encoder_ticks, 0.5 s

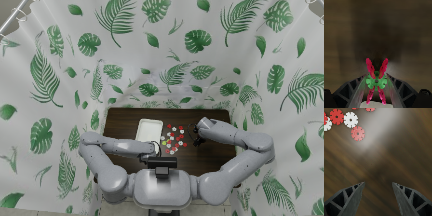R joints 12 -33 -44 -107 94 56 -6, 345 -238 101, 0 0 -100, 71 -71 0, 40. L joints 22 -47 23 -123 35 3 -67, 216 84 44, 0 -4 -100, -6 100 -4, 30. Camera -122 -12 1320, 52 3 -85, 3 -100 -1
2184,1670,1549,827,3121,2680,1976,40,2299,1512,2308,652,2441,2082,1287,30

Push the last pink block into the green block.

2237,1639,1481,826,3147,2642,1983,39,2317,1495,2319,681,2457,2086,1300,24
